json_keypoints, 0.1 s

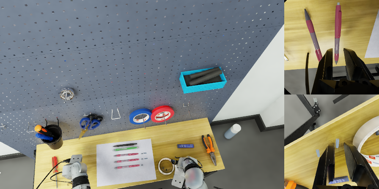R 253 -236 13, 4 0 -100, 36 93 1, 16. L 236 248 40, -1 -1 -100, 3 -100 1, 19. Camera 73 -33 1132, 49 -3 -87, -5 -100 1
{"right": {"points": [248.9, -235.9, 133.0, 246.9, -252.6, 12.8, 259.9, -219.4, 13.3]}, "left": {"points": [236.2, 248.9, 160.3, 236.2, 228.3, 40.4, 235.1, 267.5, 40.1]}}

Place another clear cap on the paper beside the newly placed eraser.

{"right": {"points": [246.0, -236.4, 130.8, 245.9, -247.3, 10.8, 253.4, -228.1, 10.8]}, "left": {"points": [236.2, 248.9, 160.2, 236.2, 228.0, 40.4, 235.1, 267.5, 40.0]}}
